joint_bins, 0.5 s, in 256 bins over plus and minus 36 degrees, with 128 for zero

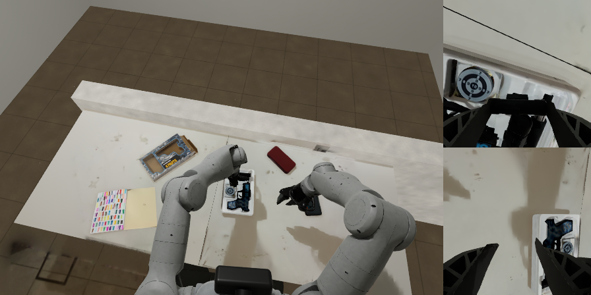R joints 43 -70 -92 -95 -25 -43 -26, 377 -204 149, -13 39 -91, 1 92 39, 51. L joints -6 -92 56 -52 95 -37 39, 513 26 46, 2 -4 -100, 96 27 1, 63. Camera 77 49 1173, 48 3 -88, 8 -100 1

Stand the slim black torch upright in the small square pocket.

128 128 128 128 128 128 128 160 130 127 129 131 128 128 129 243
